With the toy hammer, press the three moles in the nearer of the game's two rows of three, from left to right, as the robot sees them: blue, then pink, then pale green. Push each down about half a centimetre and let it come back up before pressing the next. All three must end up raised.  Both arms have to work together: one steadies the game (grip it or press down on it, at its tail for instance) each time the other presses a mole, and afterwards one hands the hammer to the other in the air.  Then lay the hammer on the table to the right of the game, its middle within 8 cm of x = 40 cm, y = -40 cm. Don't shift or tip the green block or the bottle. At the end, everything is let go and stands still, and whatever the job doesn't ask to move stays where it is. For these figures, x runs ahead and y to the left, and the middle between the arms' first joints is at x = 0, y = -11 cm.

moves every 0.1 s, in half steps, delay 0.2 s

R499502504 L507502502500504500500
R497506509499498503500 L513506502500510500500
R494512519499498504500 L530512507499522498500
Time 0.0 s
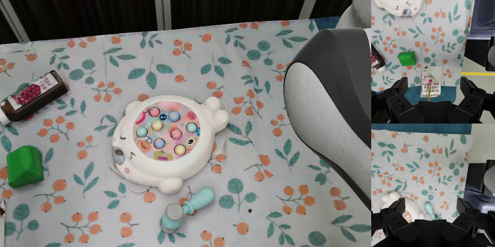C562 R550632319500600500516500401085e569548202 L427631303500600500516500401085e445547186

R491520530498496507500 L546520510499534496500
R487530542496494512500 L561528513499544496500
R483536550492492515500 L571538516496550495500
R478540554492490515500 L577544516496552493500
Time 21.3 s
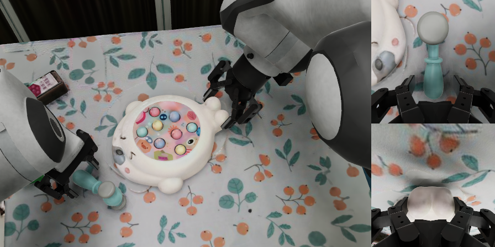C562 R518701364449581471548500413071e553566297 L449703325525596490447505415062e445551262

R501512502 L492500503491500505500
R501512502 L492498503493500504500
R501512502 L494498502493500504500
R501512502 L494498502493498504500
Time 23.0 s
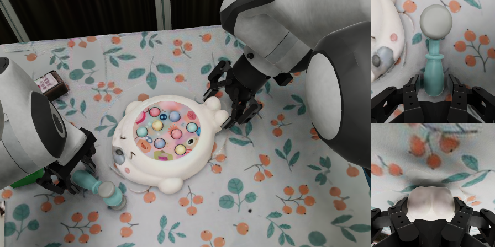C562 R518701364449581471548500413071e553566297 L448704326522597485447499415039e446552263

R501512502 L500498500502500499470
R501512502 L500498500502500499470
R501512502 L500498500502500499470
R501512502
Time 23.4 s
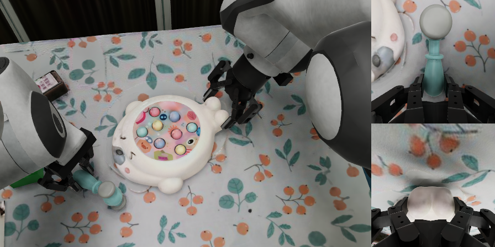C562 R518701364449581471548500413071e553566297 L448704326522597486447499415030e446552263

R501512502
R501512502
R501512502
R501512502 L500484500
R501512502 L502468499
R501512502 L502430499503498503490
R501512502 L503394497502494506490
R501512502 L510366499503488509490
R501512502 L520350497504484511490
R501512502 L539370510506478517490
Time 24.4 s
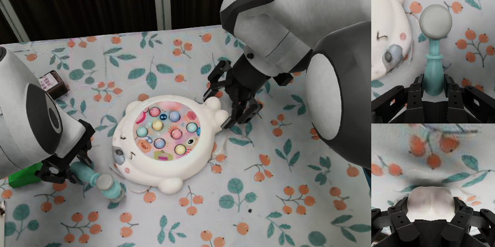C562 R518701364449581471548500413071e553566297 L447697329519597488448500415030e444549258

R501512502 L555398519506472523490
R501512502 L566442533505470528490
R501512502 L568478538503470528490
R501512502 L560500541500474525490
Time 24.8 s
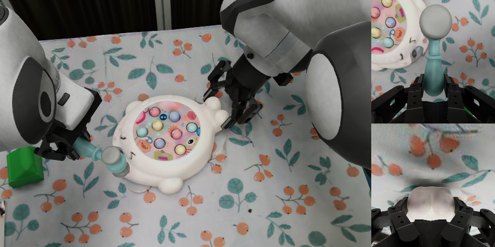C562 R518701364449581471548500413071e553566297 L452677333512599496458501409030e442543244

R501512502 L548510547499478523490
R501512502 L535518547499480522490
R501512502 L526520546498482520490
R501512502 L522520539498484518490
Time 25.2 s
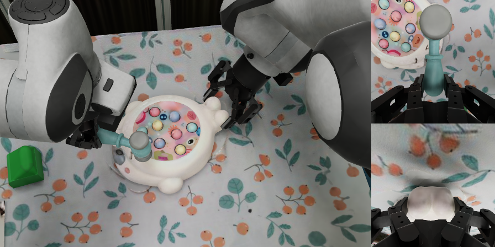C562 R518701364449581471548500413071e553566297 L461674338501600499470500405030e444543243

R501512502 L520518533497488516490
R501512502 L515514527496490514490
R501512502 L513512521496492514490
R501512502 L511510520496492514490
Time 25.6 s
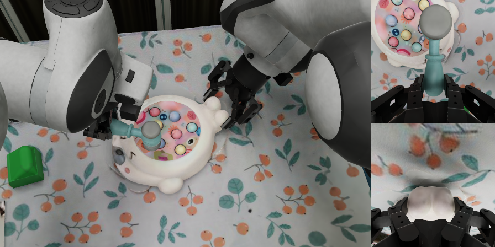C562 R518701364449581471548500413071e553566297 L465675343496600501477500403030e447544248

R501512502 L513510519496492514490
R501512502 L513510519496490514490
R501512502 L510510516496492512490
R501512502 L506510513495496510490
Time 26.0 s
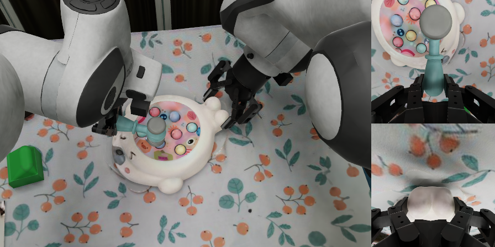C562 R518701364449581471548500413071e553566297 L467675345492600501480499402030e449545250

R501512502 L501510510496498508490
R501512502 L498508507496498508490
R501512502 L497508505496498508490
R501512502 L497506505496498508490
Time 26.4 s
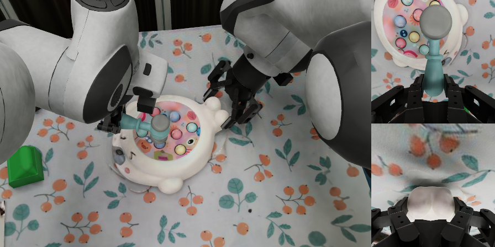C562 R518701364449581471548500413071e553566297 L468676346491600501481499402030e450546251

R501512502 L500506506496498506490
R501512502 L502506506
R501512502 L501504504
R501512502
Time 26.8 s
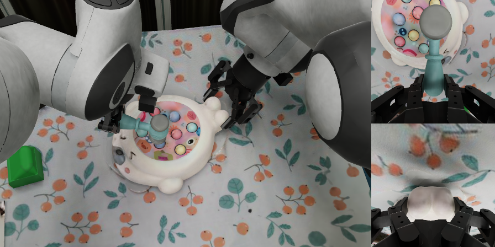C562 R518701364449581471548500413071e553566297 L468676346489599499482497402030e451547252

R501512502
R501512502 L497498497
R501512502 L497496497
R501512502 L497496499
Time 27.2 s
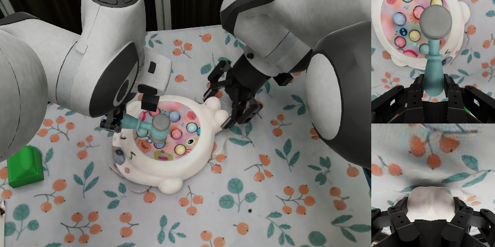C562 R518701364449581471548500413071e553566297 L468677347488599498482496402030e452547254

R501512502 L497496499
R501512502 L497496499
R501512502 L497496499
R501512502 L497496499
R501512502 L499496498
R501512502 L499496498
R501512502 L499496498
R501512502 L499496498
R501512502 L499496498
R501512502 L501498496
R501512502 L501500496
R501512502 L501502496
R501512502 L501502496
R501512502 L501502496
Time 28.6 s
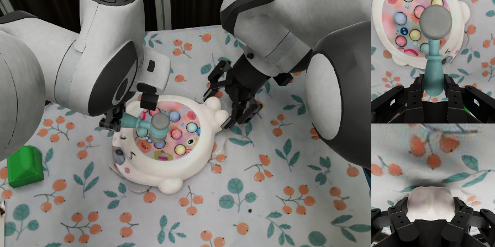C562 R518701364449581471548500413071e553566297 L468676347488599498482496402030e451547253

R501512502 L501518497
R501512502 L500536500502500499490
R501512502 L501552504
R501512502 L503566509
R501512502 L504562511
R501512502 L504550511
R501512502 L503536509
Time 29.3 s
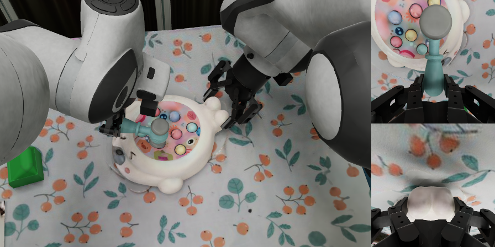C562 R518701364449581471548500413071e553566297 L468680346487599498482496402030e452548254

R501512502 L504524507
R501512502 L504518507
R501512502 L504518507
R501512502 L504518507
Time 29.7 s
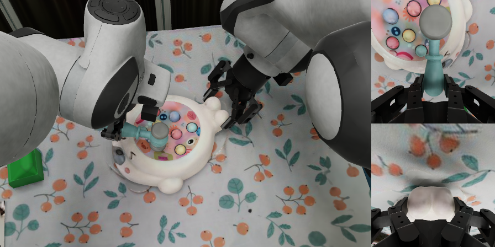C562 R518701364449581471548500413071e553566297 L467684345487599498482495402030e453549257

R501512502 L504518507
R501512502 L504516507
R501512502 L502514506
R501512502 L501484497
R501512502 L499454490
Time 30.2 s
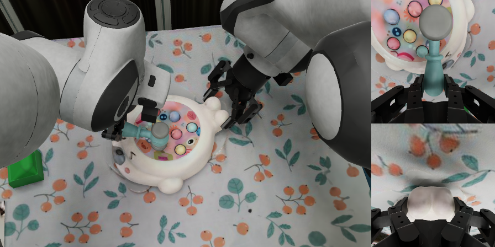C562 R518701364449581471548500413071e553566297 L468685346488599499482497402030e453549257

R501512502 L509442495
R501512502 L519434500
R501512502 L540444518
R501512502 L556460536
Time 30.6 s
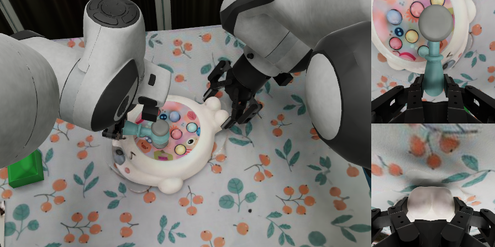C562 R518701364449581471549500413071e553566297 L468683346488599500482498402030e453549256

R501512502 L553474537
R501512502 L543496534
R501512502 L531518530
R501512502 L515528520
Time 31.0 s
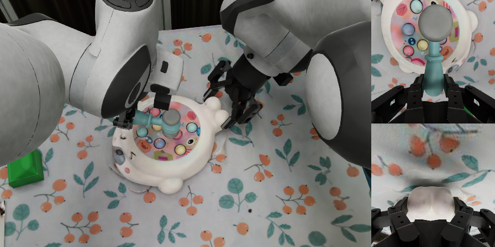C562 R518701364449581471549500413071e553566297 L473678349489599502482500402030e453549255

R501512502 L505530515
R501512502 L504524513
R501512502 L506516513
R501512502 L506510513
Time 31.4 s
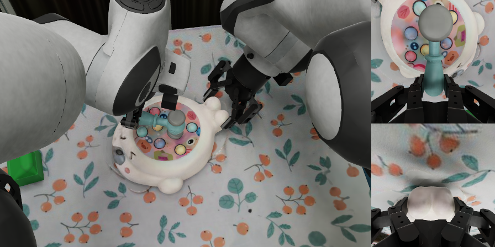C562 R518701364449581471549500413071e553566297 L476684352487599500482498402030e456552260

R501512502 L506506511
R501512502 L506504511
R501512502 L507502508
R501512502 L507500508
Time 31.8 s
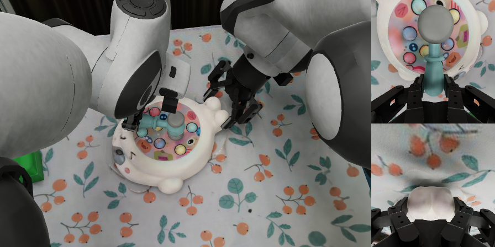C562 R518701364449581471549500413071e553566297 L476686352487599500482497402030e457553262

R501512502 L507498508
R501512502 L504470499
R501512502 L503444489
R501512502 L512434492
R501512502 L519428494
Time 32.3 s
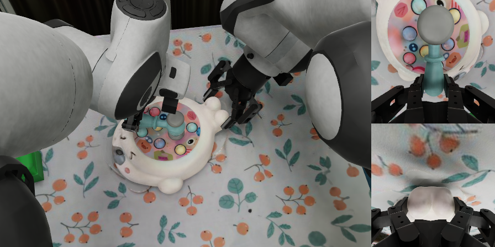C562 R518701364449581471549500413071e553566297 L476686352487599500482498402030e457553262

R501512502 L541442509
R501512502 L563462525
R501512502 L560488528
R501512502 L549510526
